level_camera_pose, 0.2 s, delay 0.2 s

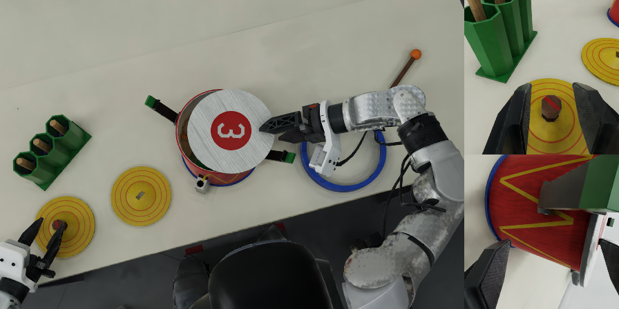R 76 828 226, -86 51 -6, -51 -86 -2, 70. L -319 862 61, 31 38 87, 94 -1 -33, 33. Camera 932, 0 98 22, 100 0 0
R519707306414551494449414498070 L420716265531538587594499467033

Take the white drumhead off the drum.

R520705307414551495449414498070 L420716265531538587594499467034
